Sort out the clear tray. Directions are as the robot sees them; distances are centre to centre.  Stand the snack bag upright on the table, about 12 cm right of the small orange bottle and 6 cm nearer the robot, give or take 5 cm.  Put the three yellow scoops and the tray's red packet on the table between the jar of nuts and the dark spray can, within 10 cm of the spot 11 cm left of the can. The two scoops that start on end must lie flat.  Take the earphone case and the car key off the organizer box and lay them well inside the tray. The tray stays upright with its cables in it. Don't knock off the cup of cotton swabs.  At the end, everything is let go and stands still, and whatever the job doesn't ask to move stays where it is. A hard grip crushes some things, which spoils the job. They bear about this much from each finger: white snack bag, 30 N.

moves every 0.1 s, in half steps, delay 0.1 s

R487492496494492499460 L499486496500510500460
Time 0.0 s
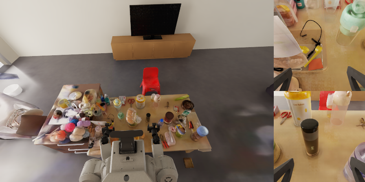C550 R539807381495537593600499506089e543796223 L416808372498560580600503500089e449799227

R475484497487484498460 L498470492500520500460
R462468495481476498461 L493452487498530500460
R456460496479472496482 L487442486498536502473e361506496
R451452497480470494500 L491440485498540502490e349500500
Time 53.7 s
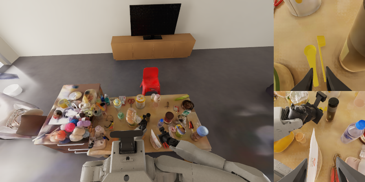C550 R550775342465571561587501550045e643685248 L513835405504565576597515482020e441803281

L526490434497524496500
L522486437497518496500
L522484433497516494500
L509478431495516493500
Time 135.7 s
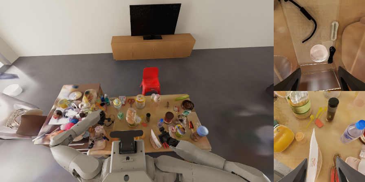C550 R550775342465571561587501550045e643685248 L388822390487599490495489401060e342735307

L539446490504500489500
L536444487502500491500
L536444485502500491500
L539444478500498490500
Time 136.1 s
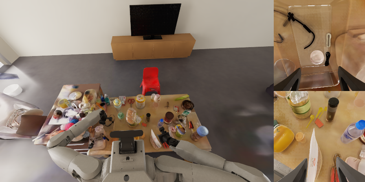C550 R550775342465571561587501550045e643685248 L398811387495600493494493400060e339732304

L535448469498496490500
L531452461498496492500
L526456454498496492500
L523460449498496492500e478472472
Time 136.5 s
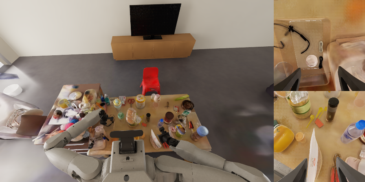C550 R550775342465571561587501550045e643685248 L405803381501600492496492400060e337729302

L515464442498494492500e477470464
L509464441501492494500
L503468442503490493500
L500478435501492494500
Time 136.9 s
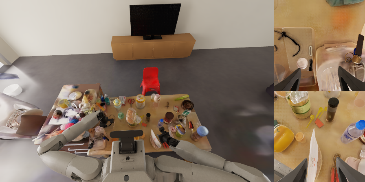C550 R550775342465571561587501550045e643685248 L409795370507599492500492400060e333724294

L492488428499490494500
L488490427501488496500
L479494431503484495500
L472498430504484497500
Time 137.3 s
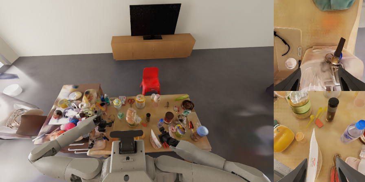C550 R550775342465571561587501550045e643685248 L409792357513599494506493400060e329719282

L461506434504484499500
L456510441504486501500
L468508461500490502500
L470512473503492506500
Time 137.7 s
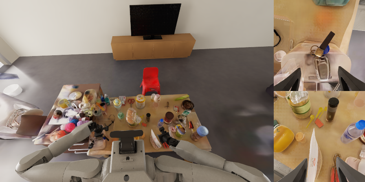C550 R550775342465571561587501550045e643685248 L402793346514599499517497401060e325712268

L472514483505492507500
L471514477503492506500
L473512479501492506500
L479510488503494506500
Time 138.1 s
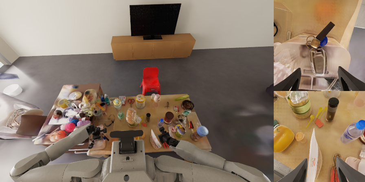C550 R550775342465571561587501550045e643685248 L396795343510599503522501402060e325709262

L484510493503496506500
L485510495503496504500
L487508494503496504500
L485508495503496506500
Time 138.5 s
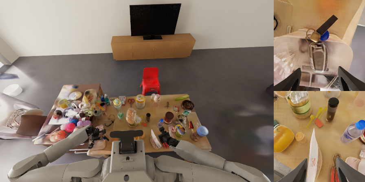C550 R550775342465571561587501550045e643685248 L393797342507600506524504403060e325707260

L486508492501496506500
L491506494
L495502497
hold
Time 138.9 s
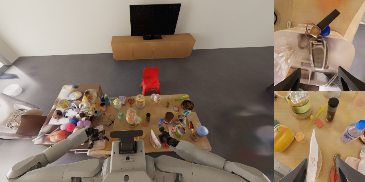C550 R550775342465571561587501550045e643685248 L391798341504600507526505404060e324706258

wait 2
L494508499505500493492
L489514498509498484492
L482520491510496476500
L471524495512494475500
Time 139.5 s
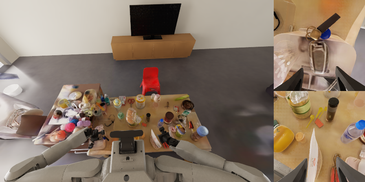C550 R550775342465571561587501550045e643685248 L392800341513598512526508404052e325704255

L469524498512494475500
L475526497512494475500
L486528501507496482500
L492530502504498489500
